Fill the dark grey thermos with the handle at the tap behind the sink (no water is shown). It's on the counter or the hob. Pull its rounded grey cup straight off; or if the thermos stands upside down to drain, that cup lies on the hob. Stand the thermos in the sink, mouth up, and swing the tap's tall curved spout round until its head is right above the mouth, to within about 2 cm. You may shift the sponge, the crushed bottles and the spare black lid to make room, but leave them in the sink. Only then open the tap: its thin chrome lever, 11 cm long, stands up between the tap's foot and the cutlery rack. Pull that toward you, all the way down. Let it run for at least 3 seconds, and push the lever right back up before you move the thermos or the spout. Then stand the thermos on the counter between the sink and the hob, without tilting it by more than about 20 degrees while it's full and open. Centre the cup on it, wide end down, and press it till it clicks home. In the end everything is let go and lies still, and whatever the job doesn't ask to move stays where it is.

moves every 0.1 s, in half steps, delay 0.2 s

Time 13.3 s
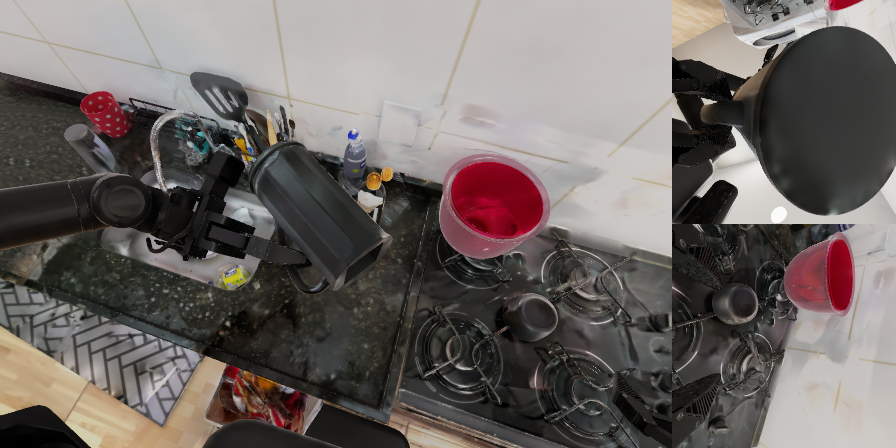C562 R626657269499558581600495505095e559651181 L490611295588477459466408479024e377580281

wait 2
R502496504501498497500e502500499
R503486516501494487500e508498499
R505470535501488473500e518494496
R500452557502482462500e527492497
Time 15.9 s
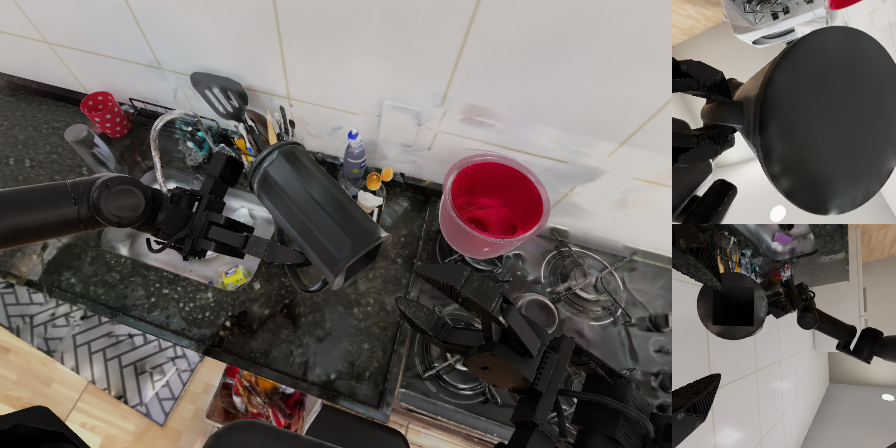C562 R513596288420498561507400505095e594629177 L490611295588476460466408479024e377580281

hold
hold
R500500500500500500460
R500500500500500500460
R498500501500500500460
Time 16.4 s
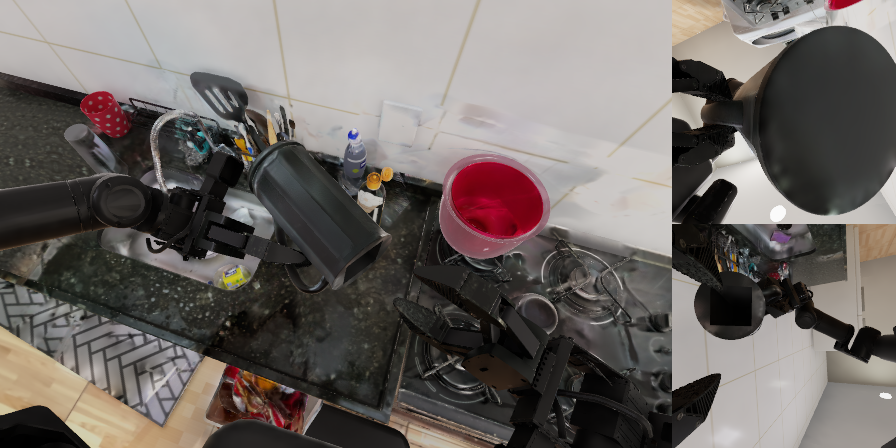C562 R513596288420498560507400505091e594629177 L490611295588476460466408479024e377580281

R498500501500500500472
R500500500500500500488
hold
hold
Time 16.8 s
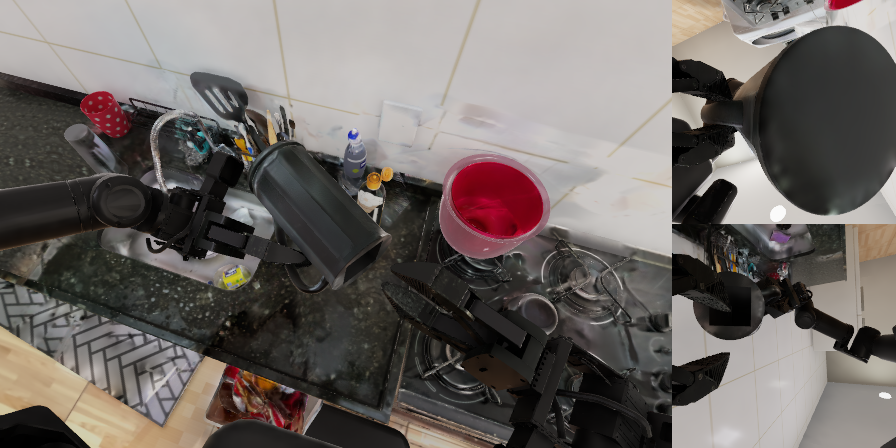C562 R513596288420498560507400505049e594629177 L490611295588476460466408479024e377580281

hold
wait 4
R491500509
R484500518
R479498521502500499500
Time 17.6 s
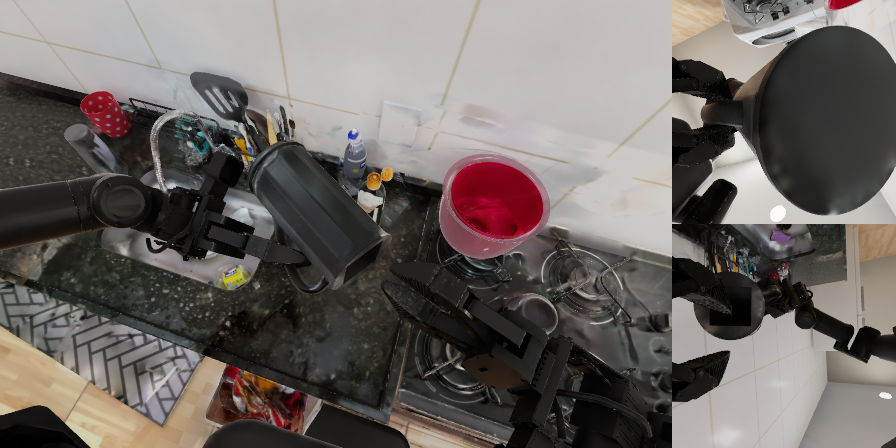C562 R512597288421498561507400505048e594630178 L490611295588476460466408479024e377580281

R482498519
R483498516
R485498516
R484498514
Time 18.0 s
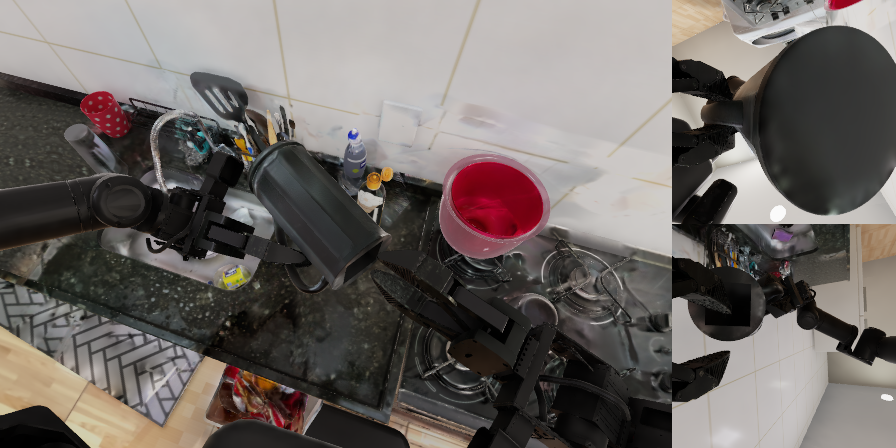C562 R509597292421498561506400505048e594632182 L490611295588476460466408479024e377580281

R486498513
R488500512
R490500511
R489500509
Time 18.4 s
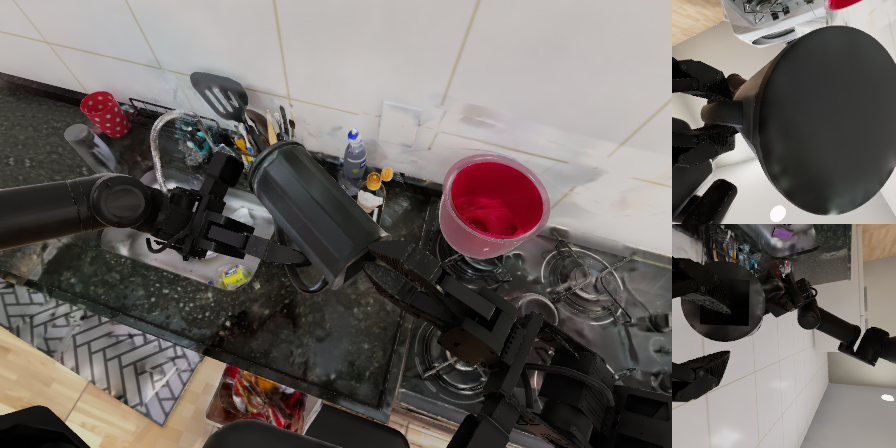C562 R507597295421498561506400505048e593633186 L490611295588476460466408479024e377580281

R493498508
R493498508
R493500508
R492500506
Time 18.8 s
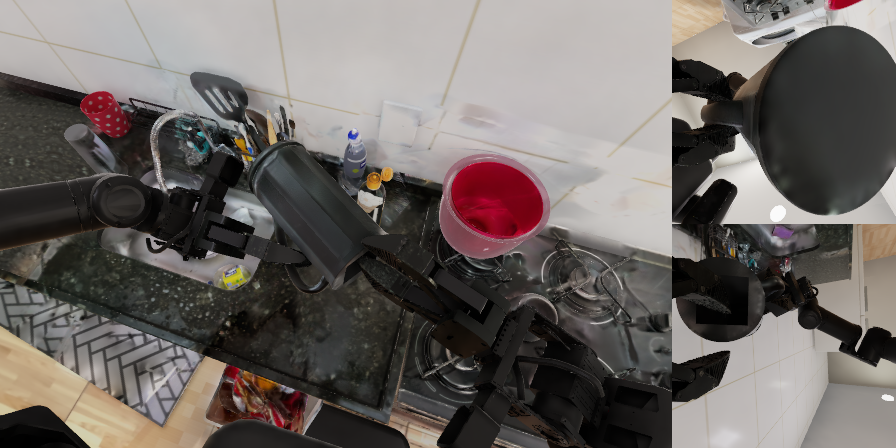C562 R505596296421498561506400505048e592634189 L490611295588476460466408479024e377580281

R492500506
R493500508499500498500
R493500508
R493498508
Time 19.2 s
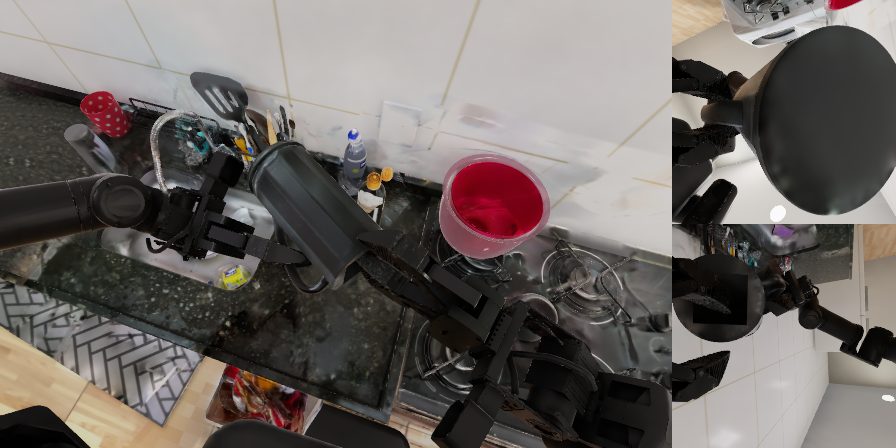C562 R504597298421498561506400505048e592635191 L490611295588476460466408479024e377580281

R492500506
R492500506
R493500508
R493500508
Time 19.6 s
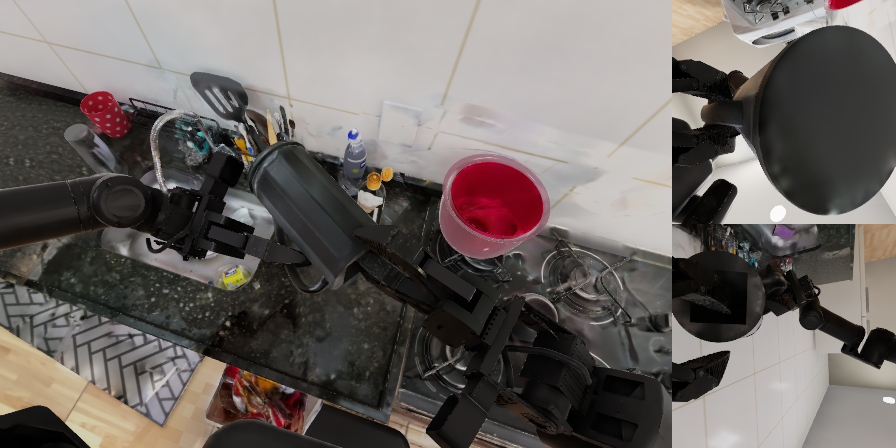C562 R503596299421499561505400505048e591635193 L490611295588476460466408479024e377580281

R495500504
hold
hold
hold
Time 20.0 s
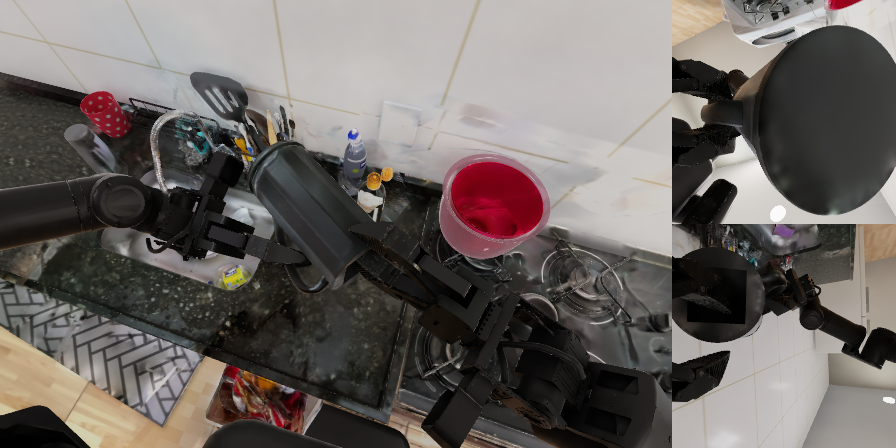C562 R502596300421498561506400505048e591636194 L490611295588476460466408479024e377580281

hold
R498500501500500500460
R498500501500500500460
R500500500500500500461
R500502500500500500479
R500502500500500500479
